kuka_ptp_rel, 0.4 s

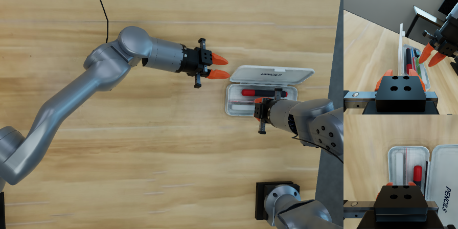R joints 18 105 -59 43 0 -69, 273 -320 53, 1 0 -100, 100 -6 1, 28. L joints -43 153 -112 -10 -51 0, 375 -220 82, -16 -93 -32, -91 1 41, 29. Camera 341 -15 734, -12 -11 -99, 0 -99 11

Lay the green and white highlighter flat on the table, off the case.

R: PTP_REL {A1 -0.29, A2 -0.16, A3 -0.26, A4 0.24, A5 -0.06, A6 -0.07}
L: PTP_REL {A1 1.93, A2 -12.21, A3 15.15, A4 5.72, A5 1.82, A6 13.01}
L: GRIP(65.9)
